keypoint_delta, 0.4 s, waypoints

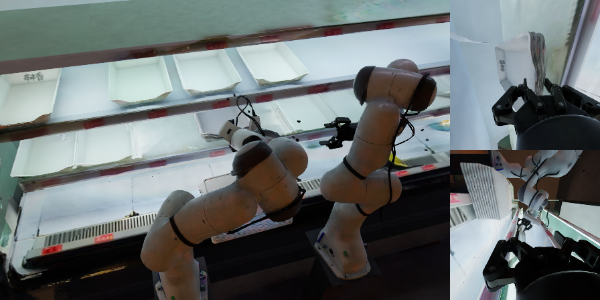R 399 831 1019, -98 -2 -17, 2 -100 1, 88. L 11 892 1106, -25 50 83, 15 86 -48, 51. Camera 1135, 0 67 74, 100 0 0

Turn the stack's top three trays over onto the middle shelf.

R500500500500505500500496500 L515483436502494506512500502
